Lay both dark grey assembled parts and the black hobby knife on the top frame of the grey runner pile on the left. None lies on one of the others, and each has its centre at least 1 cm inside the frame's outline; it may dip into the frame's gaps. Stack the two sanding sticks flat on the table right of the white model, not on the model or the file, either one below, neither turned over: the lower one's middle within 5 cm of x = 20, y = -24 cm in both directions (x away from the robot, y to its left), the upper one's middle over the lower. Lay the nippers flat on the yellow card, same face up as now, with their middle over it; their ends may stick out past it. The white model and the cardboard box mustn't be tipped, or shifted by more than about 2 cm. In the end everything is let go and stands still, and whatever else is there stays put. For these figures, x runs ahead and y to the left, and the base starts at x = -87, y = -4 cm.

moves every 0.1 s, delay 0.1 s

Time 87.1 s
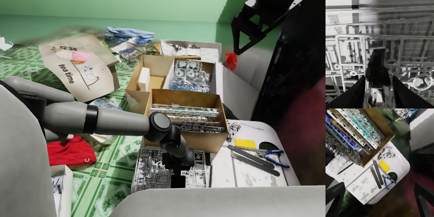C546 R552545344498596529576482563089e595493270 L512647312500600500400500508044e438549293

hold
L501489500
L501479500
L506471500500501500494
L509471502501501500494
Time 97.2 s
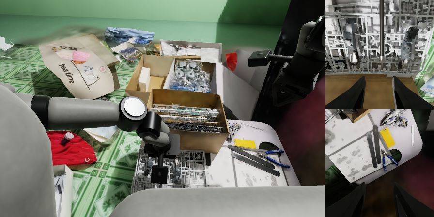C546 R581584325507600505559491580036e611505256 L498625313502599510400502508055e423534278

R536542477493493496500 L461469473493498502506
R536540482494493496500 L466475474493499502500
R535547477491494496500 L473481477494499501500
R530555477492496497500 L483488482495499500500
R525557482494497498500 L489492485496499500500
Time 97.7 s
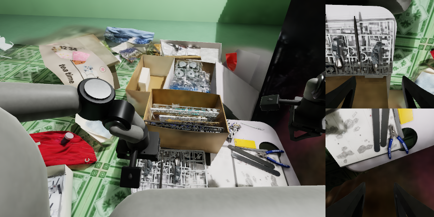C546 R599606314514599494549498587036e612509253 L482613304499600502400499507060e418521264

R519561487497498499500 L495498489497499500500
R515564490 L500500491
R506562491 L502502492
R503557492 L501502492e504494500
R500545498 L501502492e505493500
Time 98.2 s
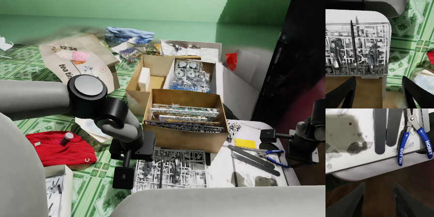C546 R608636309517598491548500588036e614520262 L481612302499600501400499507060e418518262

R498537500 L501502496
R496526500 L501502499
R497518501 L500503497
R498509502 L499502498
R499504503 L499502498
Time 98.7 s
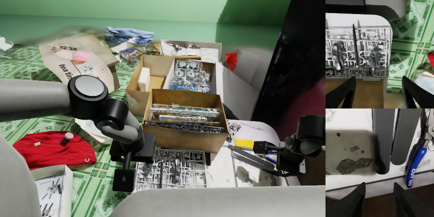C546 R608647308517598491548500588036e615528267 L481612301499600500400499506060e418517261

R498501503
R498501503
R499501503
R498501503
R499502502
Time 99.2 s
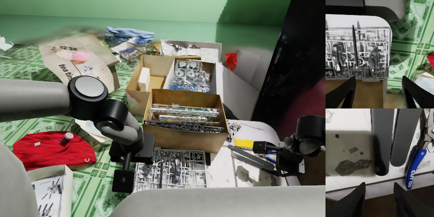C546 R607647309516598491548500588036e614529268 L481612301499600500400499506060e418516261

hold
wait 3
R500504500
R500507500
R500507500
R499507500
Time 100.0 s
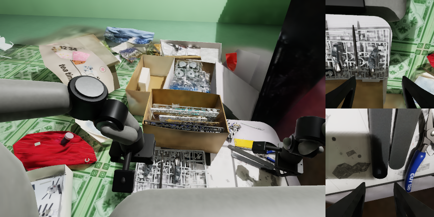C546 R607649309516598491548500588036e614530268 L481612301499600500400499506060e418516261

R499507501
R499509500
R500508499
R500507499
R500507500
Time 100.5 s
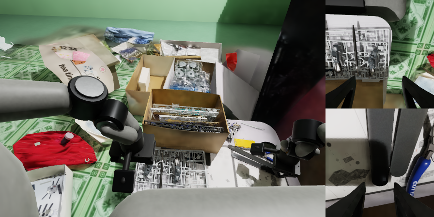C546 R608652309516598491548500588036e614533270 L481612301499600499400499506060e418516261

R499507500
R499506499
R500505499
R500504500
R500505500
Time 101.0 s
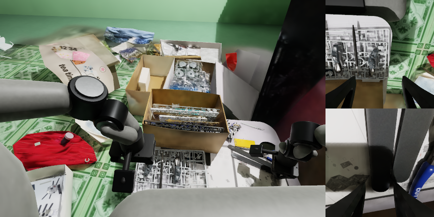C546 R607654309516598491548500588036e614534270 L481612301499600499400499506060e418516261

R499505500
R500500500
hold
R500499500
hold
R500500499500500500494
R501500499500500500494
R501500499500500500488
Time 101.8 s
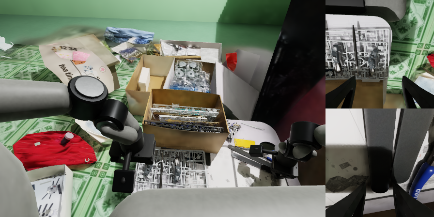C546 R607654309516598491548500588031e614534271 L481612301499600499400499506060e418516261

R501500499500500500488
R500501499500500500488
R500501499500500500488
R500501499500500500494
R500501500500500500494
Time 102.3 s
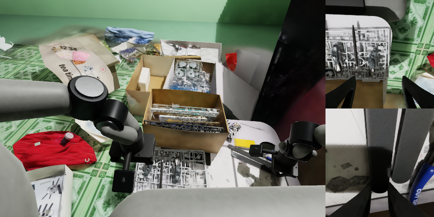C546 R607654310516598491548500588021e614533270 L481612301499600499400499506060e418516261

R499492500500500500494
R500482499500500500504
R504473504500499500500
R509471506498499499500
R516481521499493498500
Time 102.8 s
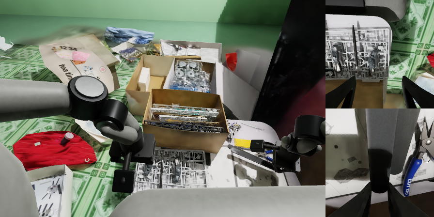C546 R607645312514599492547500588021e614530269 L481612301499600499400499506060e418516261

R520491534500488499500
R528498544499485499500
R526500552499482500500
R526498559501482500500
R525500554500482499500
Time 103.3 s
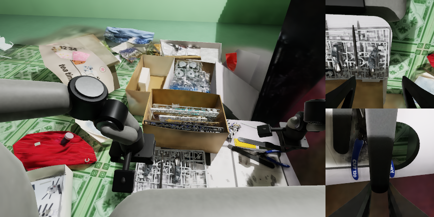C546 R620642336517599498521498598021e611530274 L481612301499600499400499506060e418516261

R522504543498484499500
R518507536497487500500
R512515525498491500500
R508523515498494500500
R502530503498497500500
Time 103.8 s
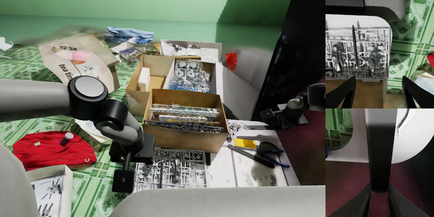C546 R630645354518598502500498600021e606538284 L481612301499600499400499506060e418516261

R497532498
R499522498
R499514501e492510508
R501507501e494505505
R500502501
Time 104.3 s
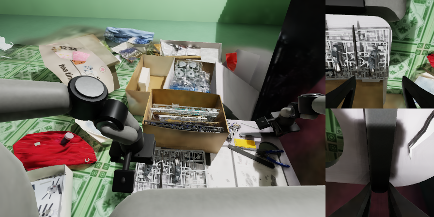C546 R630654353518598500499500600021e603546288 L481612301499600499400499506060e418516261

hold
hold
R500501500500500500515
R500501500500500500515
R500500500500500500511
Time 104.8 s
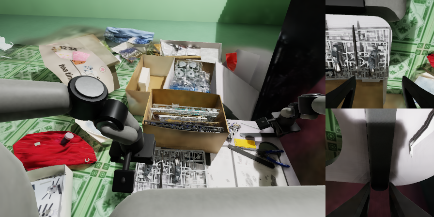C546 R630654354518598500499500600033e603546288 L481612301499600499400499506060e418516261

hold
R500492500
R500483500
R499470500
R505461497
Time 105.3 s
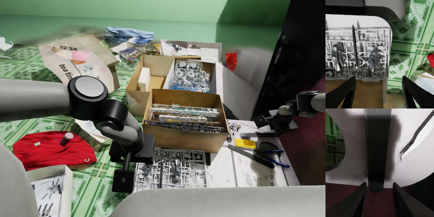C546 R625649355516599502496499600034e604541286 L481612301499600499400499506060e418516261

R496469489500507500500
R484480483500511503500
R467492473500515506500
R459497467501519507500
R454498466502519508500
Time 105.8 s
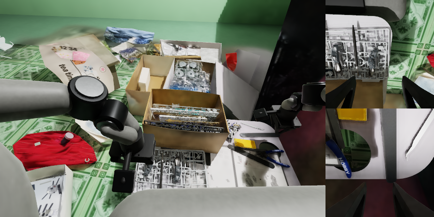C546 R612640345508600499518499598034e609530279 L481612301499600499400499506060e418516261

R456496467503520507500
R460496469503519506500
R463498471501516506500
R474504477501513505500
R481509482501511504500
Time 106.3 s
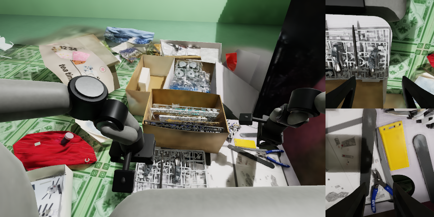C546 R590638330495600504546499589034e612528273 L481612301499600499400499506060e418516261

R491520488499507501500
R498526496
R501523499
R499517499
R501508503
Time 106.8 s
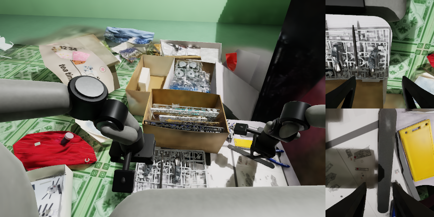C546 R588648325495600502552501586034e612532274 L481612301499600499400499506060e418516261

R501503504
R501500503
R501500503
R501501503
R501500503
R501501502
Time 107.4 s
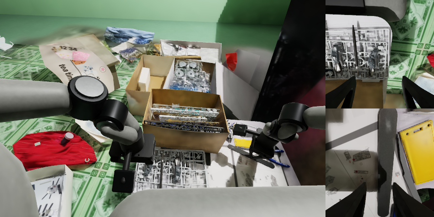C546 R588648326495600502552501585034e612533275 L481612301499600499400499506060e418516261

hold
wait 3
R500503502
R501506502500501500500
R500507503
R498508501
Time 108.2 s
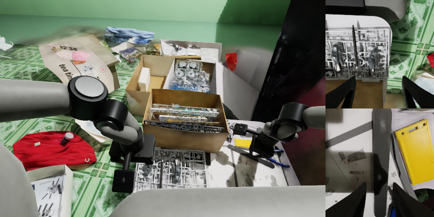C546 R589650327495600503553500585034e612535275 L481612301499600499400499506060e418516261

R498508500
R498509499
R499508500
R499508500
R499506501
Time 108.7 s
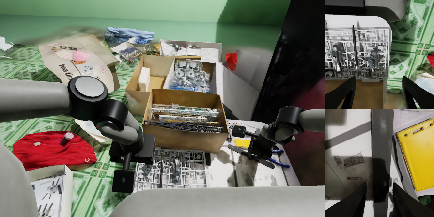C546 R589653327495600503553500585034e611537276 L481612301499600499400499506060e418516261

R499506500
R499505500
R499505501
R498505501
R500500500
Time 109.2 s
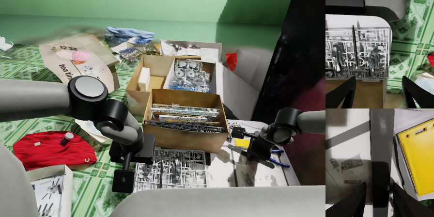C546 R589654327495600503553500585034e611538277 L481612301499600499400499506060e418516261

hold
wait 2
R499500499500500500494
R499500499500500500494
R499500500500500500488
R500500500500500500488
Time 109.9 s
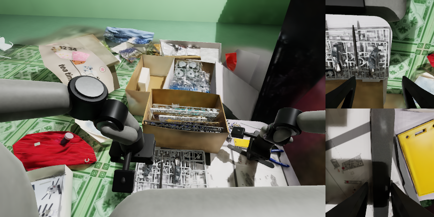C546 R588654327495600503553500585025e611538277 L481612301499600499400499506060e418516261

R500501499500500500488
R500501499500500500489
R499501499500500500494
R499501499499500500494
R500501500499500500494
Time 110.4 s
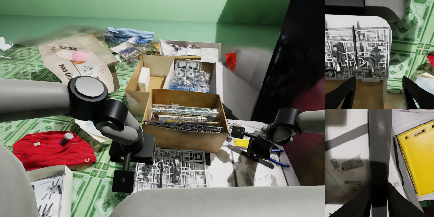C546 R588654328495600503553500585020e611537276 L481612301499600499400499506060e418516261

R500491499500500500504
R500482499
R503474504500499500500
R509473504498499500500
R517481514499491500500
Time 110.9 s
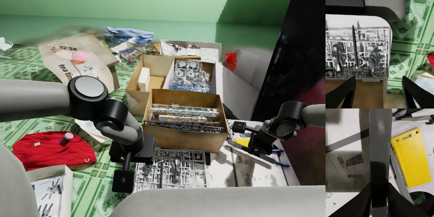C546 R588645330494600504551500586020e611533276 L481612301499600499400499506060e418516261

R523491523500483499500
R532499533499477499500
R536502539499473500500
R530502539499476501500
R524502534499479500500
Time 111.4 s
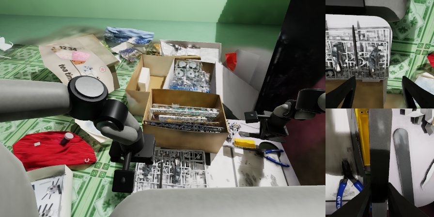C546 R605641348494600503515498599020e609533278 L481612301499600499400499506060e418516261

R514514519498485500500
R507522510498491501500
R501528501498495501500
R497529498
R497523498
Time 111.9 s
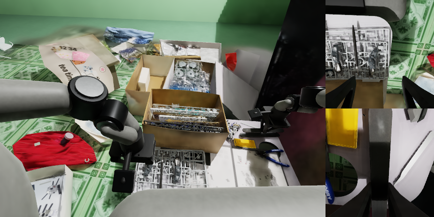C546 R610650354493600500499500600020e606541285 L481612301499600499400499506060e418516261

R498515501
R498507502
R499503502
R499501502
R499501502
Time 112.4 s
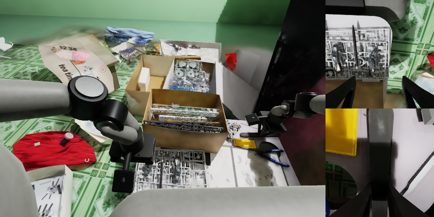C546 R610653353493600499499501600020e605545286 L481612301499600499400499506060e418516261

R499501502
R499501502
R499501502
hold
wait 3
R500501500500500500515
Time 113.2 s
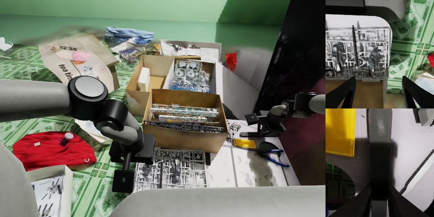C546 R610653354493600500499500600020e605545286 L481612301499600499400499506060e418516261

R500501500500500500515
R500501500500500500511
R500500500
R500492500
R500483500
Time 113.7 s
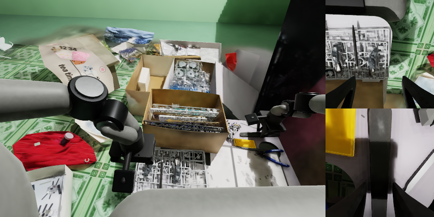C546 R609653354493600500498500600033e605543285 L481612301499600499400499506060e418516261

R499471499
R505464494
R507472486498508498494
R506482481498514498494
R502492468498520498494
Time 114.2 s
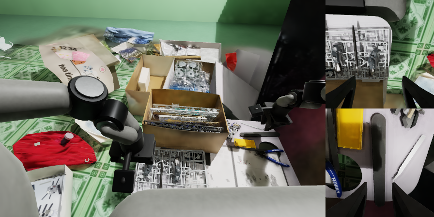C546 R608639352494600501506499600028e609533280 L481612301499600499400499506060e418516261

R503496459498524498500
R505497453498526497500
R506494455499528497500
R504495459499525498500
R504498463498521498500
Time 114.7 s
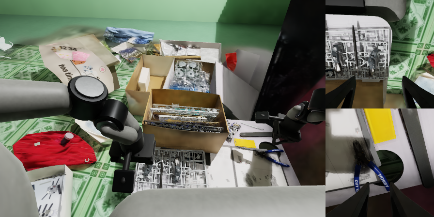C546 R609638331498600501549500587026e613526270 L481612301499600499400499506060e418516261

R504503472498516498500
R502509479498512499500
R501519486499507499500
R499528488498503500500
R498524492
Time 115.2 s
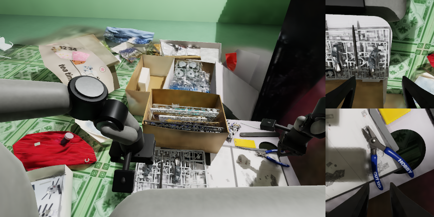C546 R611643322502600500563499577026e614526267 L481612301499600499400499506060e418516261

R497516498
R496508501
R498503501
R499502498
R499501498
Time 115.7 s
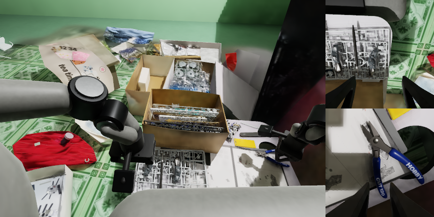C546 R611647322501600499563500577026e614530269 L481612301499600499400499506060e418516261

R499501498
R500501498
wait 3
R498505499
R498508499500499500500
R499512498
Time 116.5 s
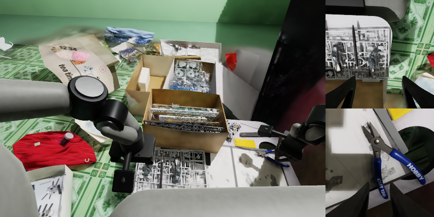C546 R610648321500600499564500577026e614530269 L481612301499600499400499506060e418516261

R499513499
R499512499
R500510501
R500507503
R500505502
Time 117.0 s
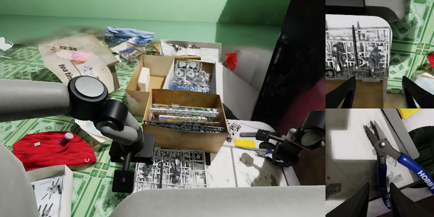C546 R610653320500600499564501577026e614533271 L481612301499600499400499506060e418516261

R500504502501499500494
R501502502501499500494
R501501502500500499488
R501501502500500499489
R501501502500499500491
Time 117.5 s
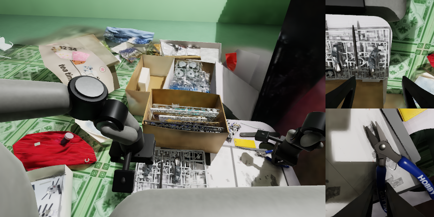C546 R609653321500600499563501577011e614534271 L481612301499600499400499506060e418516261

R501501502500499500494
R502501500500500499495
R500500500500500500495
R499501500500500500504
hold
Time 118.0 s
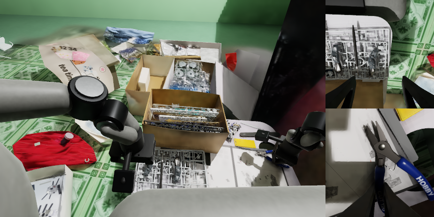C546 R610653321500600499563500578011e614534271 L481612301499600499400499506060e418516261

hold
R500492501
R500484500
R496475503
R498470503
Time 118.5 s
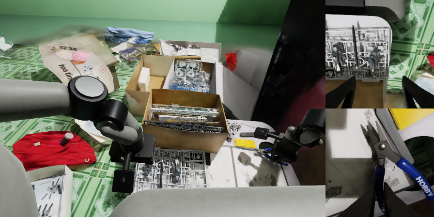C546 R608648323500600501562499578011e614532271 L481612301499600499400499506060e418516261

R488480510499504500500
R477490518499507501500
R468498525500507501500
R466501528501506500500
R474511518500505500500
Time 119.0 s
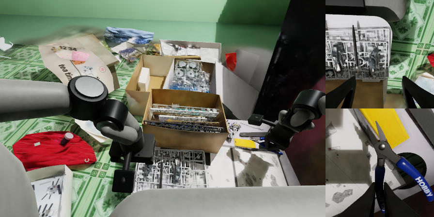C546 R598641332500600500570500572011e612531275 L481612301499600499400499506060e418516261

R485519510499504500500
R493524501
R498524499
R500519499
R501513500
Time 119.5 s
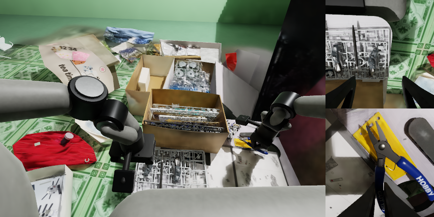C546 R594651333500600498573502568011e609539281 L481612301499600499400499506060e418516261

R499506502
R500502504
R501501503
R501500503
R501500503
